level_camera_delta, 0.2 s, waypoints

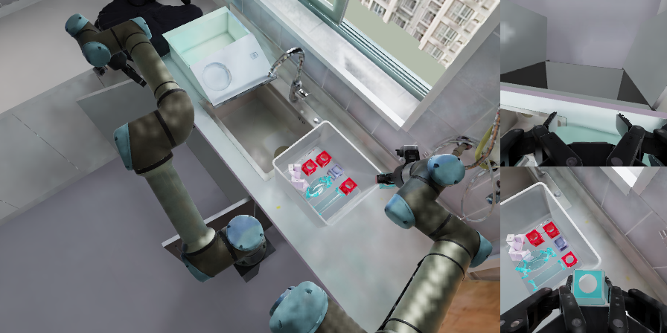R 448 961 399, 0 95 32, 100 -1 2, 48. L -450 1030 874, 37 93 6, -63 20 75, 88. Camera 1928, 0 91 42, 100 0 0

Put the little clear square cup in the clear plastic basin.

R425575587494465498459 L500500500500500500500
